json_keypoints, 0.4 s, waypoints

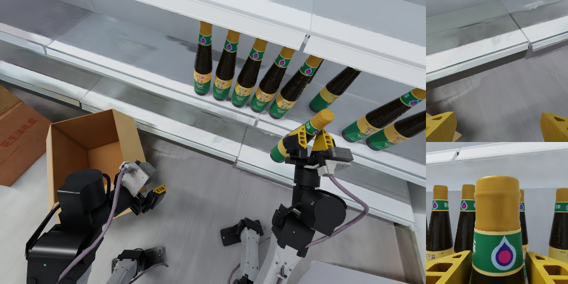R 212 -332 569, 87 -30 40, -33 -94 2, 41. L 220 80 402, 50 -67 -55, -80 -60 0, 65. Camera 65 -6 905, 43 -20 -88, -23 -97 11
{"right": {"points": [107.7, -296.3, 521.4, 221.8, -303.1, 568.9, 201.6, -360.7, 570.0]}, "left": {"points": [160.1, 159.7, 468.8, 185.9, 54.4, 402.0, 254.3, 105.3, 402.5]}}

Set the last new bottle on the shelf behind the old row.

{"right": {"points": [91.1, -321.1, 557.9, 193.1, -348.5, 615.7, 185.9, -367.2, 616.1]}, "left": {"points": [165.5, 158.2, 463.8, 189.5, 54.8, 393.2, 258.1, 106.8, 392.9]}}
